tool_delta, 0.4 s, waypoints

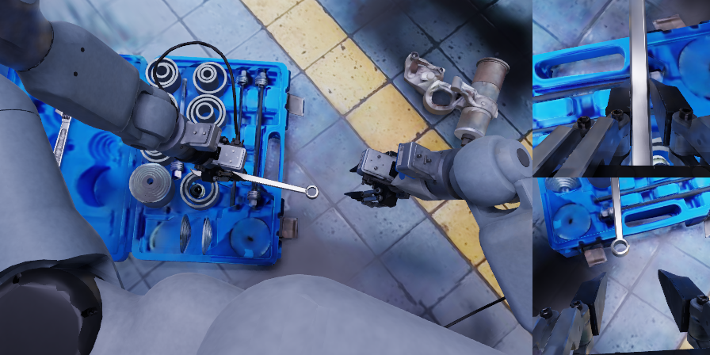R 158 940 203, -50 86 13, 25 0 97, 45. L -48 1046 240, 49 86 -12, -23 -1 -97, 15. Camera 1203, 0 98 22, 100 0 0

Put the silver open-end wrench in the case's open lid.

R496497501501499500501 L448506467505501493485
